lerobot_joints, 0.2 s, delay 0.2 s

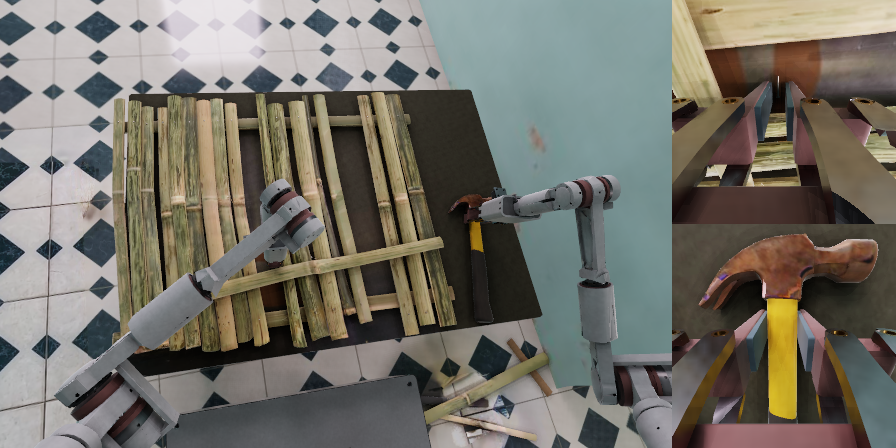R joints 128 -63 -100 -81 27 101 15, 554 -450 17, 25 -4 -97, -17 -98 0, 25. L joints -123 -104 145 -74 -20 103 -148, 509 37 16, 0 -2 -100, 100 -1 0, 12. Camera 256 90 873, 34 -21 -92, -15 -97 17
{"right_j1.pos": 127.9, "right_j2.pos": -62.9, "right_j3.pos": -100.5, "right_j4.pos": -81.4, "right_j5.pos": 26.8, "right_j6.pos": 101.2, "right_j7.pos": 14.9, "right_grip.pos": 32, "left_j1.pos": -123.0, "left_j2.pos": -104.1, "left_j3.pos": 144.7, "left_j4.pos": -73.8, "left_j5.pos": -19.8, "left_j6.pos": 102.6, "left_j7.pos": -147.6, "left_grip.pos": 15}

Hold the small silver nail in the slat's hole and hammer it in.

{"right_j1.pos": 127.9, "right_j2.pos": -62.9, "right_j3.pos": -100.5, "right_j4.pos": -81.4, "right_j5.pos": 26.8, "right_j6.pos": 101.2, "right_j7.pos": 14.9, "right_grip.pos": 0, "left_j1.pos": -123.2, "left_j2.pos": -103.9, "left_j3.pos": 145.0, "left_j4.pos": -73.9, "left_j5.pos": -20.2, "left_j6.pos": 102.5, "left_j7.pos": -147.9, "left_grip.pos": 1}
